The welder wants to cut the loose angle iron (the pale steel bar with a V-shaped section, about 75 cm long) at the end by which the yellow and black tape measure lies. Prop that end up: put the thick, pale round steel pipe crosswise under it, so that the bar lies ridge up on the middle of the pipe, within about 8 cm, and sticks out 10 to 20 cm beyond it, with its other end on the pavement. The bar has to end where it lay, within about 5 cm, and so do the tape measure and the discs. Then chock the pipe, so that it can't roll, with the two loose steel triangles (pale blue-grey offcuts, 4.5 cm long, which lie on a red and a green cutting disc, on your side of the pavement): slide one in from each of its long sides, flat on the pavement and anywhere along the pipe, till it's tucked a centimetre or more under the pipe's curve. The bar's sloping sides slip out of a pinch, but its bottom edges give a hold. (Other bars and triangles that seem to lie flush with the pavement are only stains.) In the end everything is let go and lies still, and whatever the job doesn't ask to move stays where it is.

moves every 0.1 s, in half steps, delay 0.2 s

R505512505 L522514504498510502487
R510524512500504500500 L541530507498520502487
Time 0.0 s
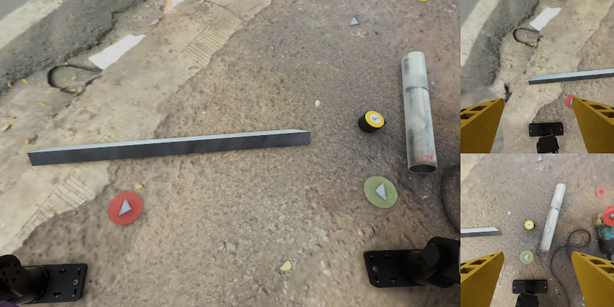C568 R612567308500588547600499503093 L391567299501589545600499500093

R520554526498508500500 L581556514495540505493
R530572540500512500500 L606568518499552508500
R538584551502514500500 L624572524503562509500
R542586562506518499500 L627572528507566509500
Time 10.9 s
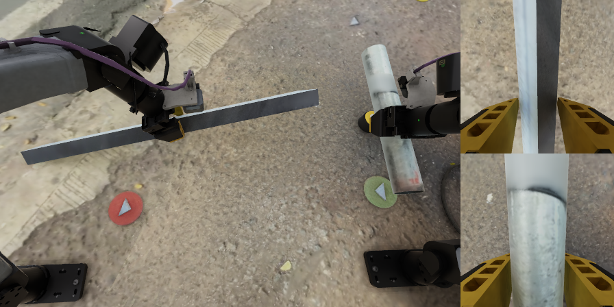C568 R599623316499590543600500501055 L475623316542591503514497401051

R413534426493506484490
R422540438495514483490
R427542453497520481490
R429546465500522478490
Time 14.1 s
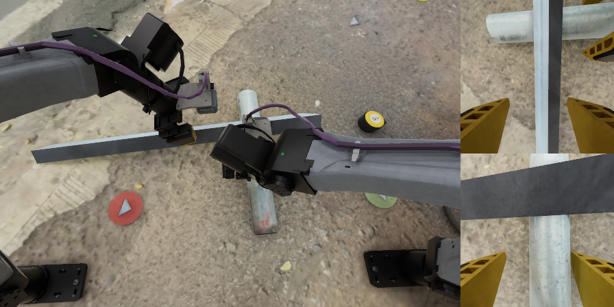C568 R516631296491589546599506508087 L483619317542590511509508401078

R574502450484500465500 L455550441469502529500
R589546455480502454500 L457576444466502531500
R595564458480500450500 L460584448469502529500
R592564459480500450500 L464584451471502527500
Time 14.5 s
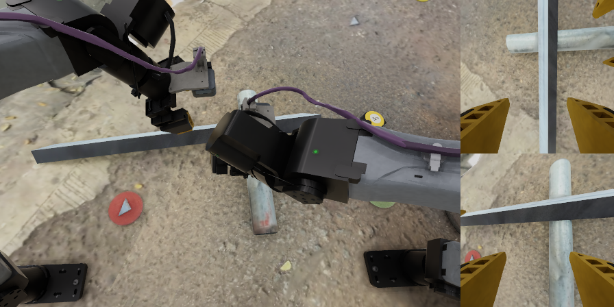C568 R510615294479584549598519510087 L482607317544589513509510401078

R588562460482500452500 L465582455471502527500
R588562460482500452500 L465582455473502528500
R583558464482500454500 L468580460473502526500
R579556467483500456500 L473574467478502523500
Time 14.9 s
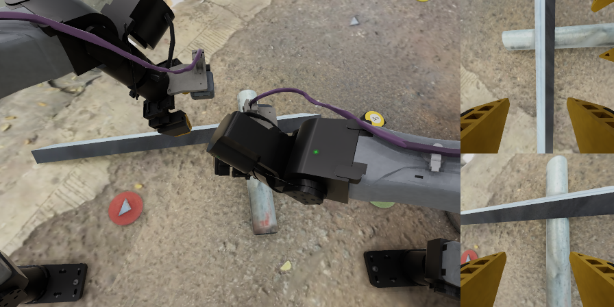C568 R511615293480585548598517509087 L482608316542590511509508401078

R572550472486500461500 L478564476482500519500
R559542476487500467500 L482542485490500512500
R548530482490500474500 L493514495
R535514488493500483500 L500498502
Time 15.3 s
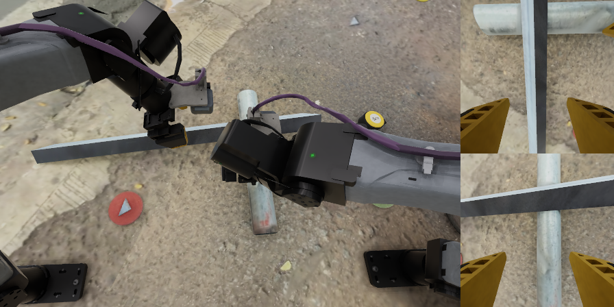C568 R517619290489589545599508509087 L478616311534594502508499400078

R526506492496500487500 L501496504
R517504495497500491500 L502496502
R511502498 L502496502
R504500501 L502496502
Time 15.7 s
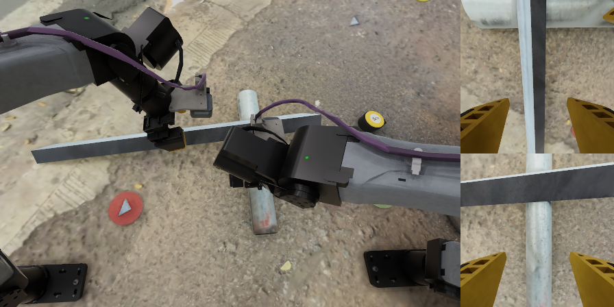C568 R521622289496591542600501509087 L478618310532595501508498400078

L502496502
L502496502
L502496502
L500496502
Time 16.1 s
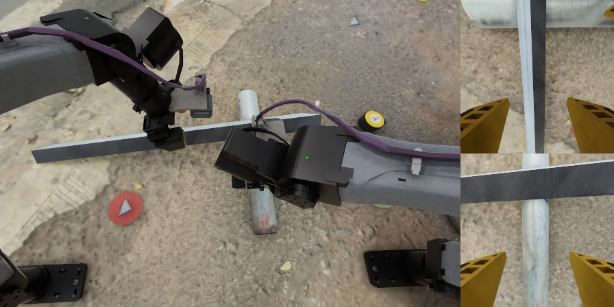C568 R522622288498591541600499509087 L477618310532595500508498400078

L500496502
L500496502
L502496502
L502496502
L502496502
R522498500502502502500 L492496488501488496500
R545496496502504502500 L482494477503478494500
R594492486504508503500 L457488444506448491500
R624472485508512510500 L447468430513422484500
R646462487512514514500 L437460416520400477500
R659470487512516510500 L439460420525386474500
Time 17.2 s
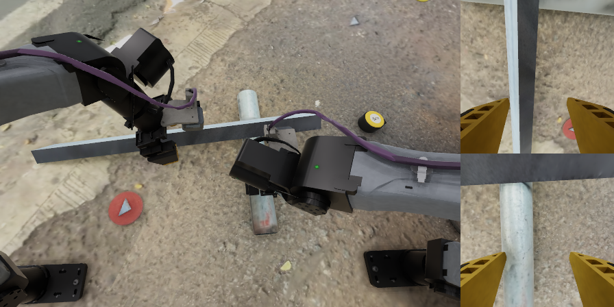C568 R530627286503592539599493508087 L472622304530595500515495401078

R657484487512514510500 L434484424525380474500
R657496485513512508500 L429504427523376475500
R659510483513510504500 L425526428520378479500
R658516481514508502500 L421538431522378481500
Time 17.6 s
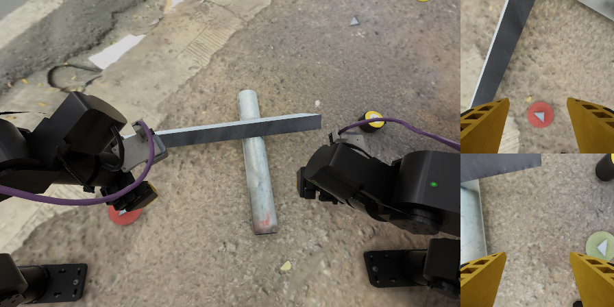C568 R560623282504590544600498497087 L457620280529593523560501420078

R643526480513504498500 L430544449519392483500
R627534480509500497500 L435548462519404485500
R582534482503492496500 L449538487516426489500
R543532485498486498500 L464528500514446490500
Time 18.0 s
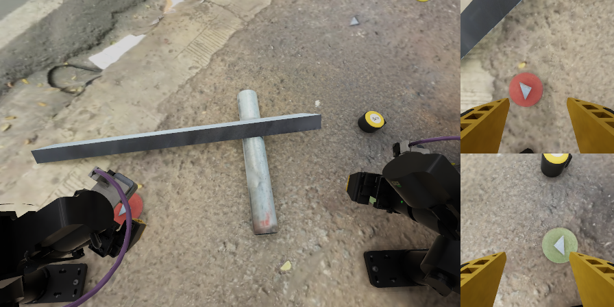C568 R587626279507586551599501484087 L447629264518590540589502454078

R504520489496478501500 L480508513512462492500
R489508496497482506500 L491496517512474492500
R482500501501486508500 L499490516511484494500
R482498501503490509500 L500492514509488495500
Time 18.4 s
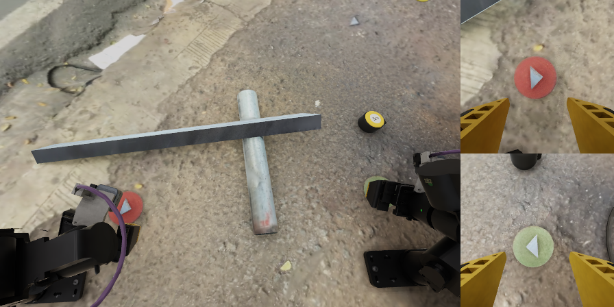C568 R598631277511586550599497483087 L441635261510589545597502475078

R484498501503492509500 L500492512509490497500
R484498501503492509500 L500492512509492497500
R486500502503494509500 L502494511509494497500
R489500502501496506500 L503496507507496497500
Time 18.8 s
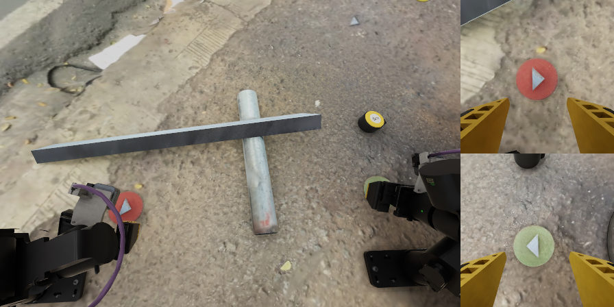C568 R598631277510586550599497486087 L441634262509588547598501479078

R493500503 L503498505
R495498503
R497498506
R499496506
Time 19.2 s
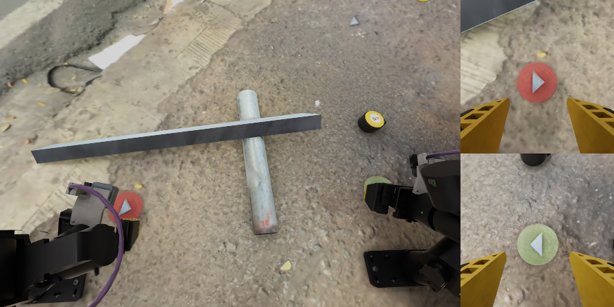C568 R596631276506586550599499489087 L441634263509586550598500481078

R499496506
R499496504 L496502497
R499498504
R499498504
hold
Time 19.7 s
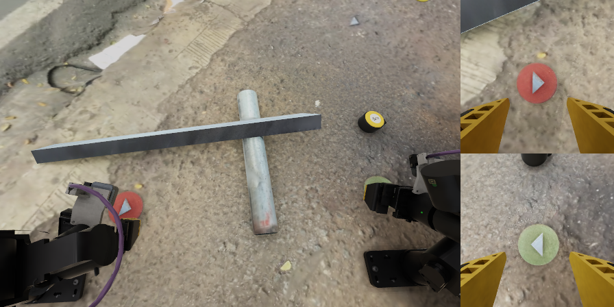C568 R596631277506586550599500489087 L441634263509586550598500481078

hold
hold
hold
R501510504500502498460 L502508513498502502460
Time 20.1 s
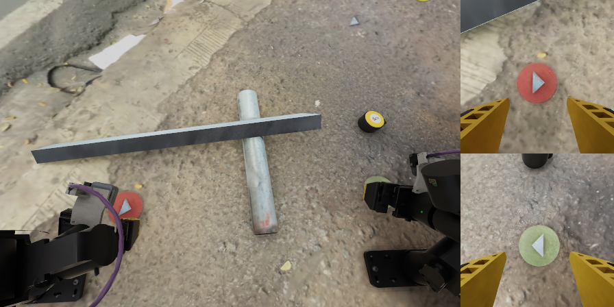C568 R596631277505586551599500489087 L441634263509586550598500481078

R501520508500504498460 L504516523498502502460
R503522507500504498470 L508516522498504502480
R503520509500504498490 L515518519498508500500
R502516511502504500494 L520516516496510497500
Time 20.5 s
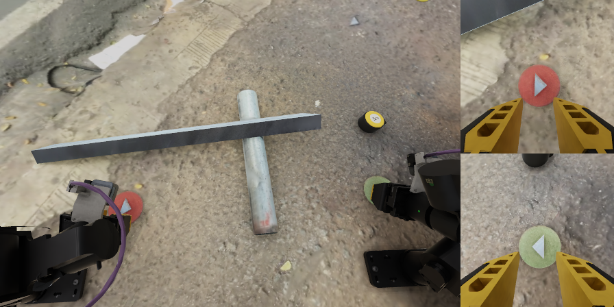C568 R596633277505586551599500489046 L440635265507586551599502483039

R502516511 L518516515496508497500
R503516507 L518516513495508495500
R501514506 L520514512497510495500
R501514506 L519516507497508495500
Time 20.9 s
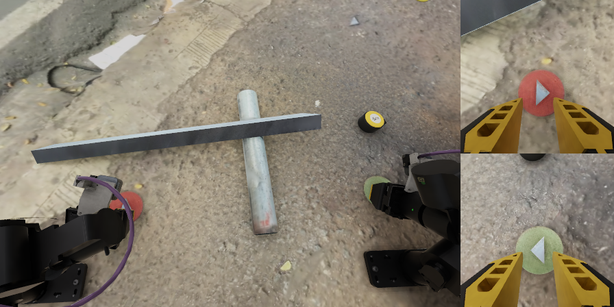C568 R596636278506586550599500487038 L440637268506586551598503482039

R499516504 L517518505497508495500
R500514502 L516516503495506495500
R498510502 L514510502495506495500
R498504502 L514506500497506495500
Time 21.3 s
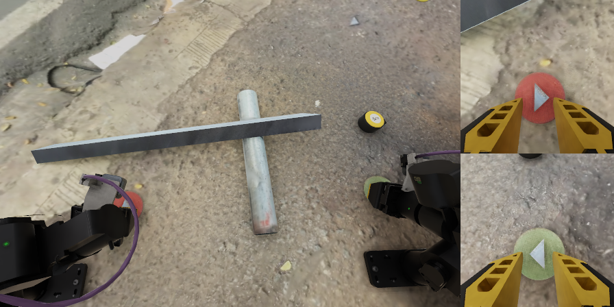C568 R596638279507586551599500486038 L441640269507586551598503481039

L512504500497506495500
R500504498 L511504498496506497500
R500504498 L511502498496506497500
R500504498 L513502498496504497500
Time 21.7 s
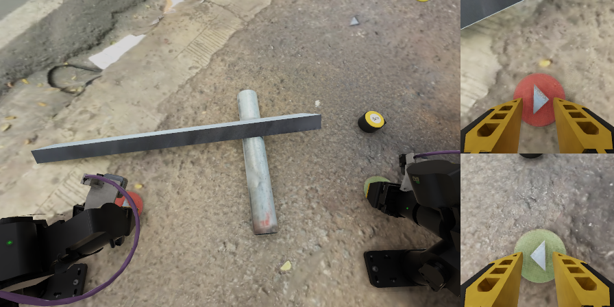C568 R596638280507586551599501486038 L441640269508586551598502481039

R498504498 L510502500496504497500
R498504498 L508502499
L506498501
L504498501
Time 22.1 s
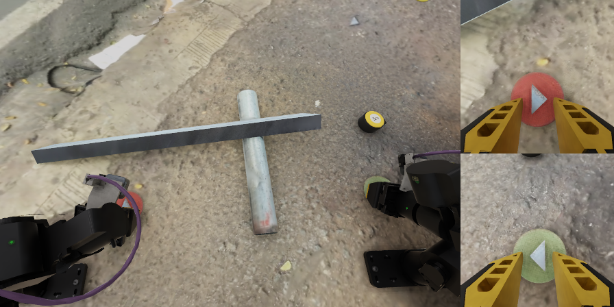C568 R596638280507586551599500487038 L442641269509586550598502479039

hold
hold
hold
hold
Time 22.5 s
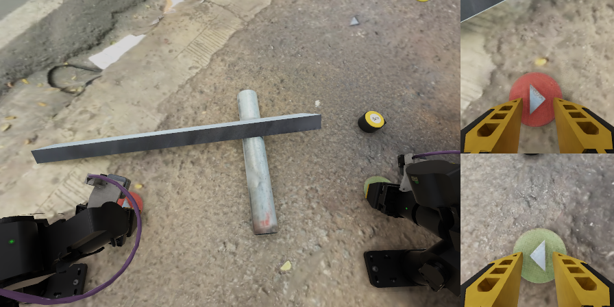C568 R596639279507586551599500487038 L443641269510587549598501479039

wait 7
R501500496 L501500504
R501502492500498498500 L499500506
R501506492 L499504506
R501510494 L502510502
R503510494 L502512500
R503512494 L500512498
R503510494 L498510498
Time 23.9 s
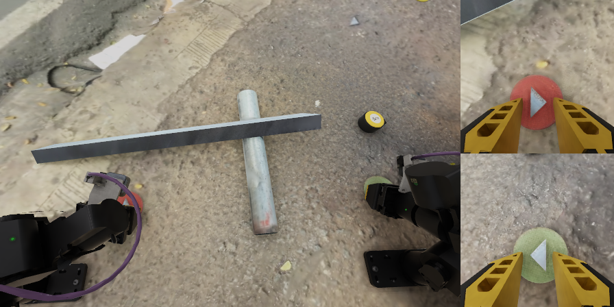C568 R596639279506586551599500488038 L443641270510586549598500480039

R503512492 L495510495
R504512490498500500478 L493510495498502502478
R504512490496500499478 L493510495498502502478
R502512490496500499489 L493510495498502502488
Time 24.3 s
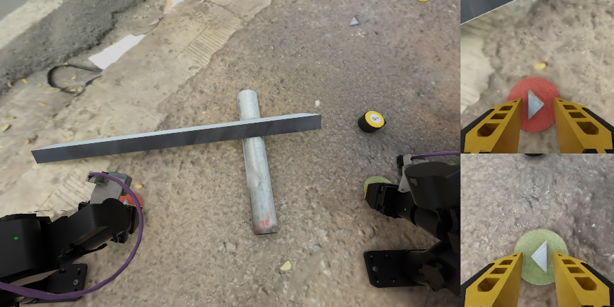C568 R596639280506585552599500488033 L443641271511586550598500480034

R502512488494500499495 L493510495497502504495
R502512488494500499495 L493510495498500502495
R502510488494500499495 L493510495498500502495
R502498488494500499505 L493494495498500502505
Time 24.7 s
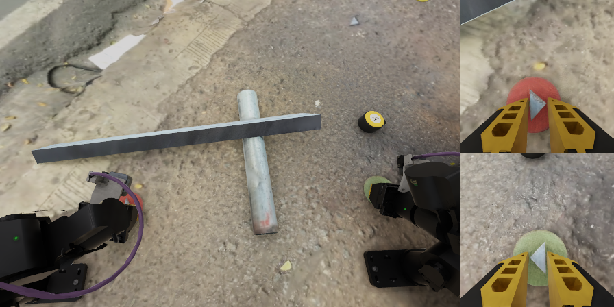C568 R596639280507584553599500488021 L444641271511586550598500479022

R502486488 L493480495
R494460489494492499500 L503454496498508502500
R485434491494486499500 L514428500498516502500
R453424500498462502500 L553418511500544500500
R426426505500438500500 L578426516500568502500
R402446503498412498500 L600448517499592504500
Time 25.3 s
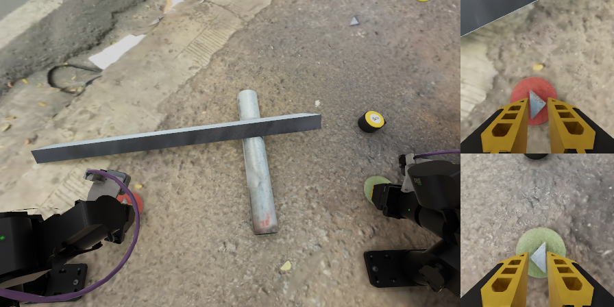C568 R594635279505585552600500492021 L445636271513586549597500474022

R386456504497398495500 L619460517499608506500
R374460511500390498500 L637474520500618502500
R360452520505384505500 L650474522501624494500
R355454528510380512500 L651480520502624488500
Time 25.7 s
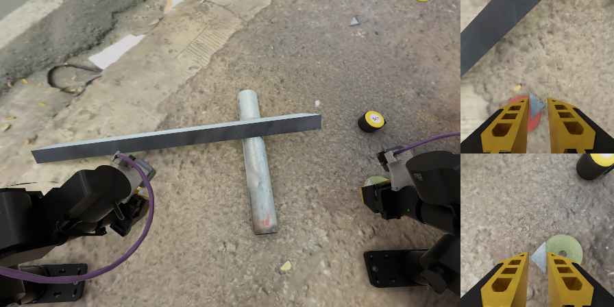C568 R582630279487588545595498531021 L457630275527589538580502440022

R353458529513376517500 L649482518503622484500
R353466527513374519500 L622482509505602485500
R354470525513374519500 L595480504505582485500
R358474524515380521500 L558478496502554486500
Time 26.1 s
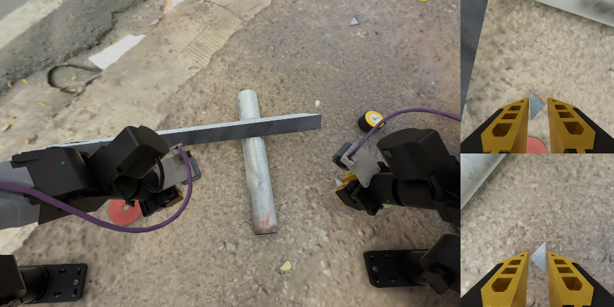C568 R565631280468591526565501576021 L477631280541590515536499407022

R364480521514386523500 L536480494500532490500
R390496513513412520500 L520484491497518493500
R409506509511436518500 L516486491497510495500
R435506503509462516500 L514488492495506495500
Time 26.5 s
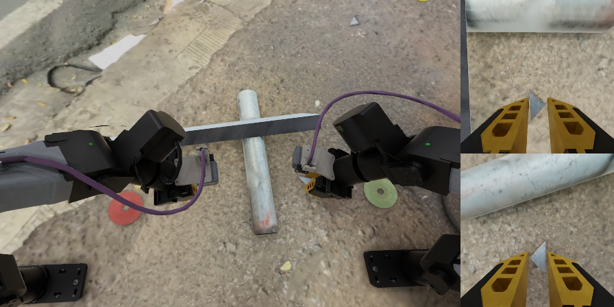C568 R547633283456590503515504599021 L485630281548588506511501401022

R448500505507478516500 L513488494495506495500
R459486511505486515500 L511490494494504497500
R470482511504490513500 L507494495
R474482508502492511500 L501500496
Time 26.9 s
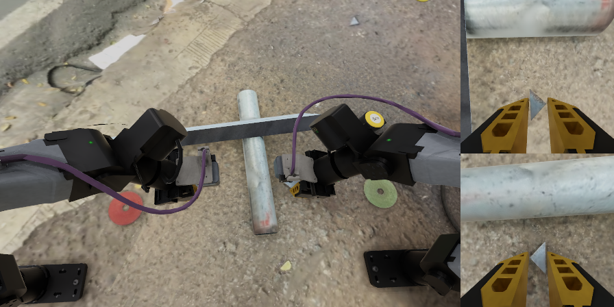C568 R540637283454589496496502600021 L486629280550587504508500400022

R477482506503494509500 L499502496
R479482506501494508500
R479482504501494508500
R481484505501496506500
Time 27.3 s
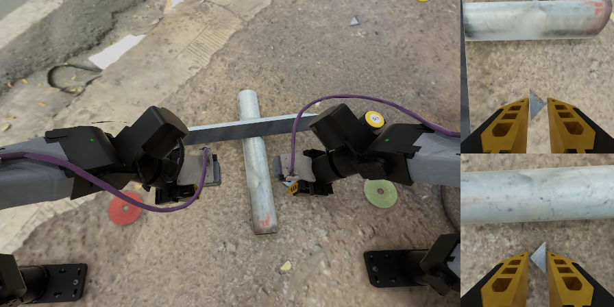C568 R539637283452588497495501600021 L487629280550587502507498400022

R487488504
R494496501
hold
hold
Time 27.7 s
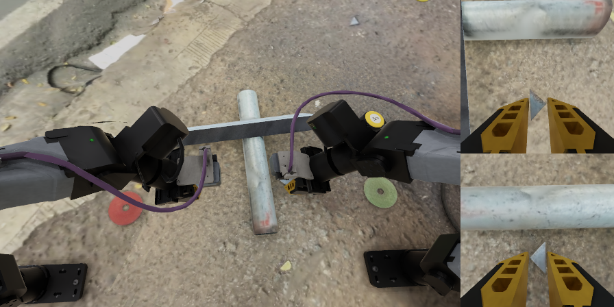C568 R537635284450586497493500600021 L487629280550587502507498400022

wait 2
R494506499500498502500
R486510500499498504500
R484516499499498506500
R486518502500498510500
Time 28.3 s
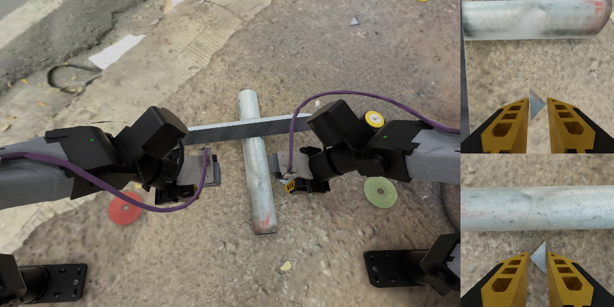C568 R536636284450586496493501600021 L487629280550587502507498400022

R487516502500500510500
R490518498501500508500
R495522495
R495524491
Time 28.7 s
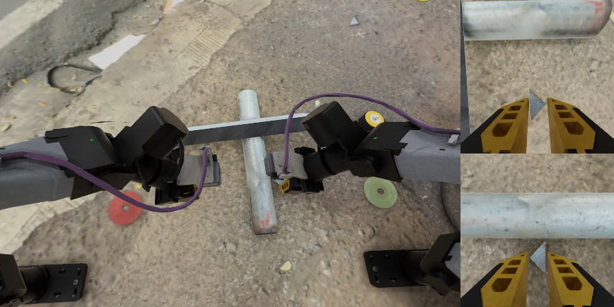C568 R534637284447585495491500600021 L487629280550587502507498400022

R494522489
R494520487496502497500
R494518489497504495500
R491516492497506493500
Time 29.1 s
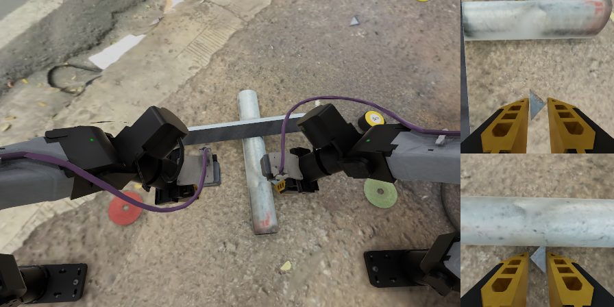C568 R531639285445583495489499599021 L487629280550587502507498400022

R490512498499508492500
R491508505500508490500
R493508507502508488500
R493508507502506488500
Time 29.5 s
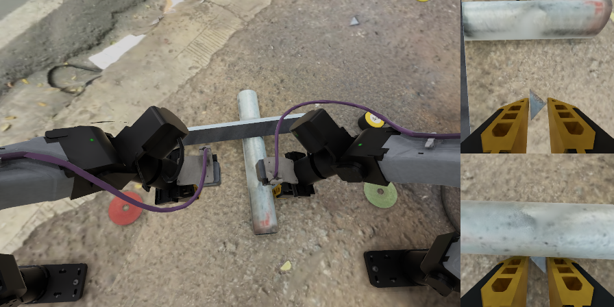C568 R529640282447584493488501599021 L487629280550587502507498400022

R493508507504506490500
R495510505503506492500
R497510506503506494500
R499510506503504496500
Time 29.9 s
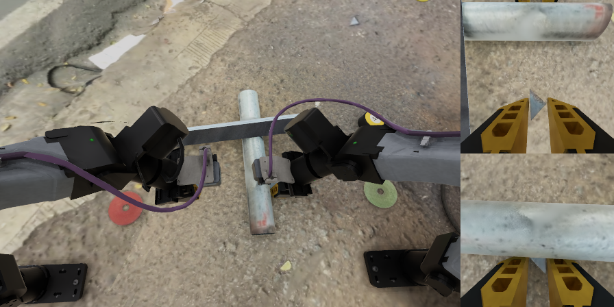C568 R528640282450586493489502599021 L487629280550587502507498400022

R499508506503504496500
R499508506
R501508506503504496514
R505506507503504496505
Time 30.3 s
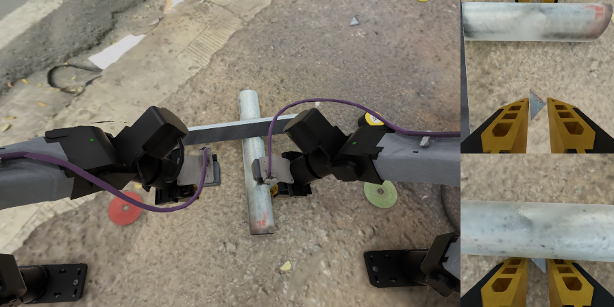C568 R528640282450586493490502599021 L487629280550587502507498400022

R507500507
R511496508505504497500
R517490505503504496507 L520500503
R523484506503504496507 L542500505
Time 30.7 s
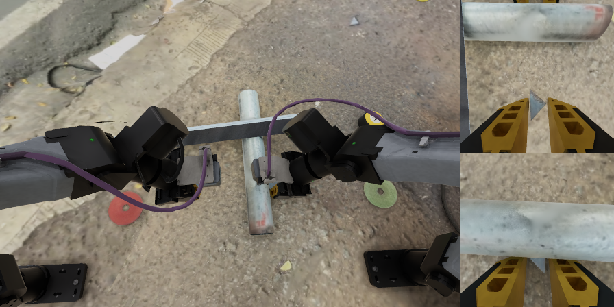C568 R528640283450587494490502599027 L487629280550587502507498400022

R545466508502502498531 L572500506502498500500
R563448509502502498527 L591500502
R584428508502502500514 L585514501
R596422498 L566532503
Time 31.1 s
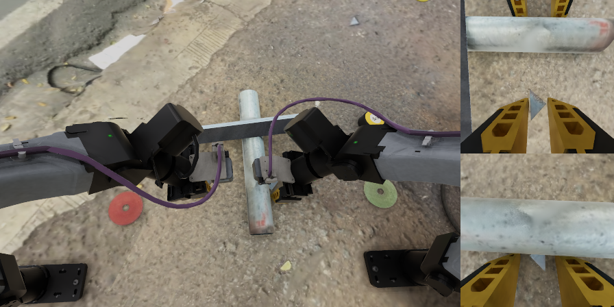C568 R530639283450587494490501600052 L494629281550586503508499400022

R586436484494496499500 L536542504500494502500
R571452476492494499500 L524540504
R546472471490494498500 L518520503
R529482475492494499500 L516506503505498497500
